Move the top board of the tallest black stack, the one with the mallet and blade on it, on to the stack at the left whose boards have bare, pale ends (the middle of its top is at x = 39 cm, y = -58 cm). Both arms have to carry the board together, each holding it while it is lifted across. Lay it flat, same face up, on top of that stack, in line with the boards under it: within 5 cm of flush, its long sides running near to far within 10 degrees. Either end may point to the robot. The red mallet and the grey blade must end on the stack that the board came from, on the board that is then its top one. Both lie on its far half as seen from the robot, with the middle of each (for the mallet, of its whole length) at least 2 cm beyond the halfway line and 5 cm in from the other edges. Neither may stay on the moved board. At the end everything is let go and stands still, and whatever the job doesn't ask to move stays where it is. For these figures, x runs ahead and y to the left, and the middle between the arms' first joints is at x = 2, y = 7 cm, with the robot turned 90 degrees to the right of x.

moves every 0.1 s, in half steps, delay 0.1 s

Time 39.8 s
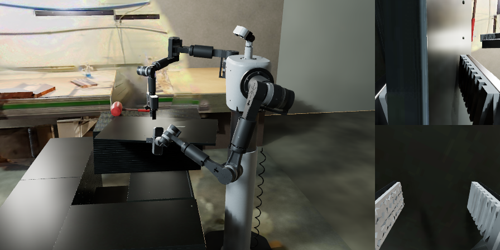C520 R450671740500600499467501595055e480583819 L456685679474534591504407536034e549685579

R583482445500514500500e498480468
R593482446500514498500e498480464
R600482449500514498500e500478460
R601484459502514500500e500476462
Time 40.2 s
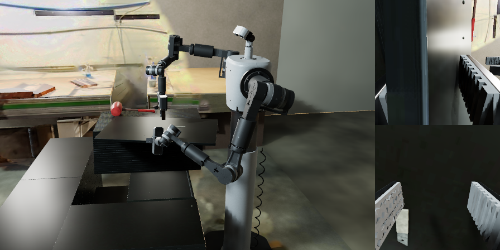C520 R468668729500600499480501598055e479579813 L456685679474534591504407536034e549685579

R594488470504512500500e502478464
R581490479502510500500e502482468
R562494487502508500500e503486476
R537496494e502492484
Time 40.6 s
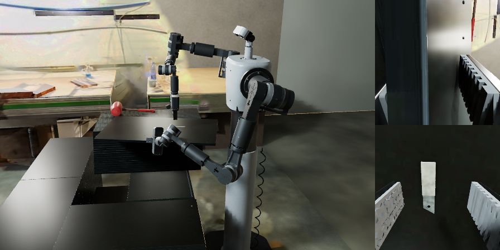C520 R486666723500600501490499600055e480576806 L456685679474534591504407536034e549685579

R515498496e501496494
hold
hold
hold
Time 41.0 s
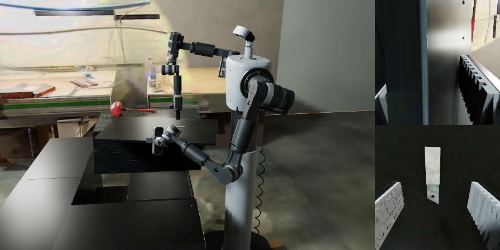C520 R489665722500600501491499600055e479575804 L456685679474534591504407536034e549685579

hold
R500524498e496514496
R503572492500498500500e490542485
R507582491e488550481
R508544497e495528489
R504512498
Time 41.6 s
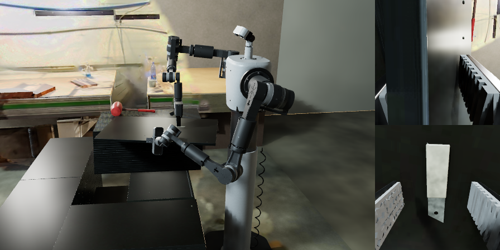C520 R490676721500600501489499599055e478581802 L456685679474534591504407536034e549685579

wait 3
R500502500
R500504502
hold
R500504500500498500490
R500506500500498500490
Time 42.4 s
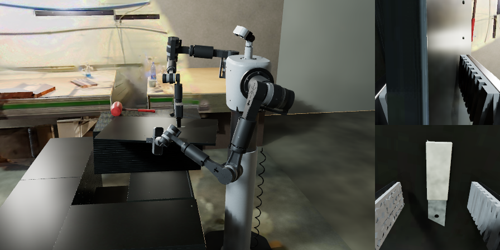C520 R490677721500600501489499599052e478582802 L456685679474534591504407536034e549685579

R502506500
R500504500
R500504500
hold
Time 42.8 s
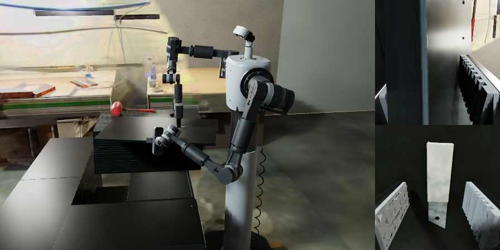C520 R490678721500600501489499599046e478582802 L456685679474534591504407536034e549685579

R502504500
R500506500
R500506500
hold
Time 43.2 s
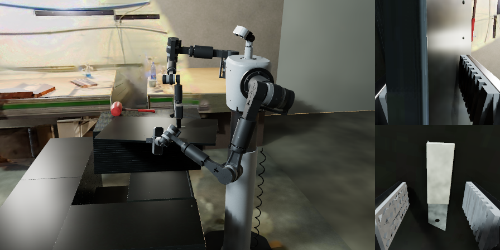C520 R490679721500600501489499599046e478583802 L456685679474534591504407536034e549685579

R500504502500500500494
R500504502500500500494
hold
R500504500
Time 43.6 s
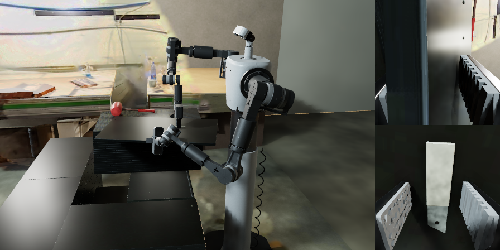C520 R490679721500600501489499599041e478583802 L456685679474534591504407536034e549685579

R500506500
R502504500
R500504500500500500495
R500500500500500500495
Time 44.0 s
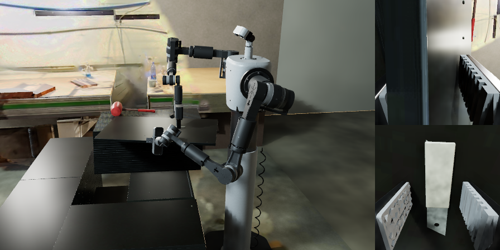C520 R490680721500600501489499599040e478583802 L456685679474534591504407536034e549685579

R500500500
R500500500
R500498502
R500496502
hold
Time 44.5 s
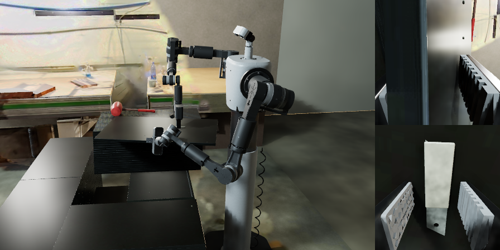C520 R490680721500600501489499599037e478583802 L456685679474534591504407536034e549685579

hold
R500500500500500500495
R500502500500500500495
hold
hold
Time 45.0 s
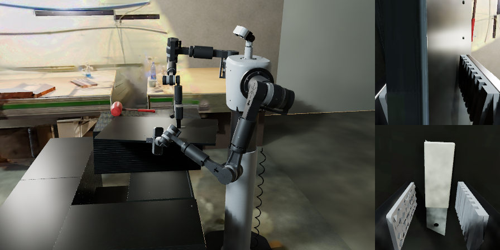C520 R490680721500600501489499599033e478583802 L456685679474534591504407536034e549685579

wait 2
R500504500500500500495
R500506500500500500495
R500504500500500500490
R500502500500500500495
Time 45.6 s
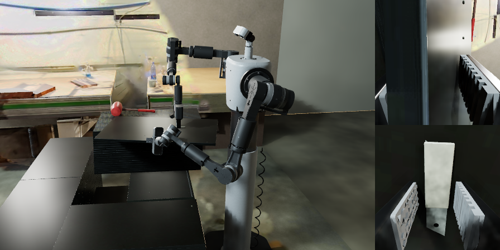C520 R490680721499600501489499599028e478583802 L456685679474534591504407536034e549685579

R500500496498500500490
R500500496498500500490
R500500498500500500490
R500500500500500500491
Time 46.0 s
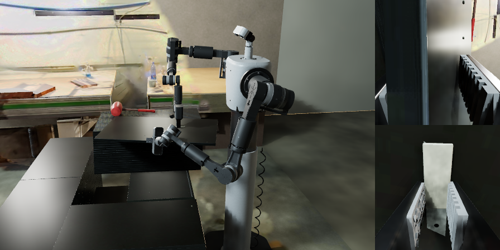C520 R490680721499600501488499599017e478583802 L456685679474534590504407536034e549685579

R500500500500500500491
R500500500500500500495
R500500500500500500495
R500502500500500500495
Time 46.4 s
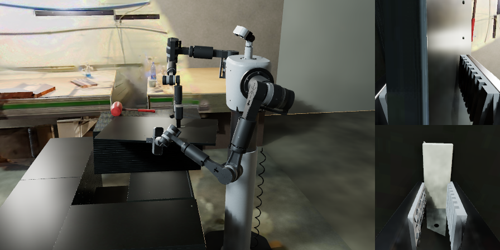C520 R490680721499600501488499599017e478583802 L456685679474534590504407536034e549685579

R500502500500500500505
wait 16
R500498500
R500494500
R500478500
R500464500
R498460498
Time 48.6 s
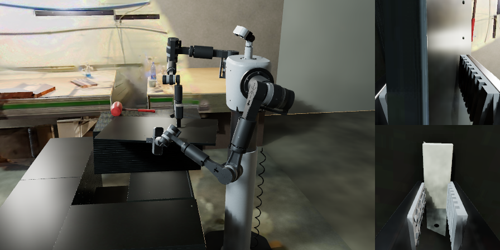C520 R490678721500600501489499599017e478583802 L456685679474534590504407536034e549685579

R498462500
R498478500
R498494500
hold
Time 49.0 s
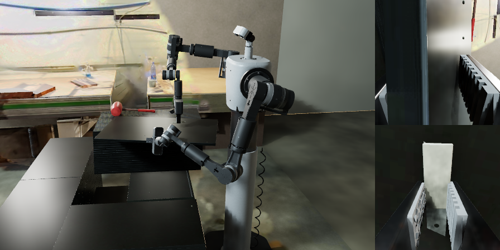C520 R490672721500600501489499599017e479579803 L456685679474534590504407536034e549685579

hold
R492498501e500502504
R471498507e501504512
R442500514e499506524
R413502527498502500500e500510538
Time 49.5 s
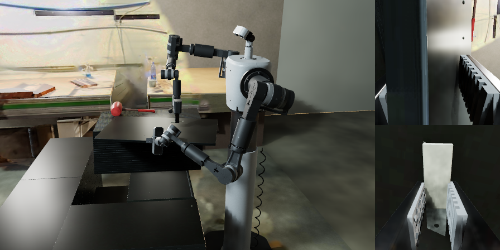C520 R486672722499600501487499599017e479579805 L456685679474534590504407536034e549685579

R391502542e503512549
R375504561e504514557
R366504580e505516561
R362506599e509516565
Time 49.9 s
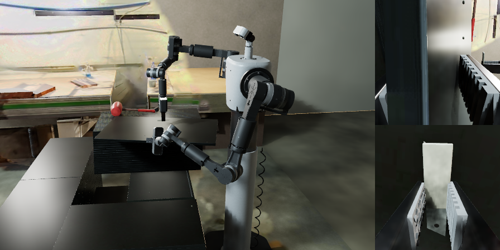C520 R462672731500600500487500599017e479582814 L456685679474534590504407536034e549685579

R369510614e511516568
R377512629e513516568
R390512637e515516564
R406512638e516514558
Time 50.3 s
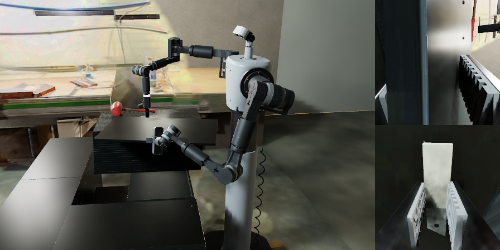C520 R436674755500600500486500599017e481585826 L456685679474534590504407536034e549685579

R425512631e516512552
R443510612e513510542
R462508588e511508529
R480504552e506504517
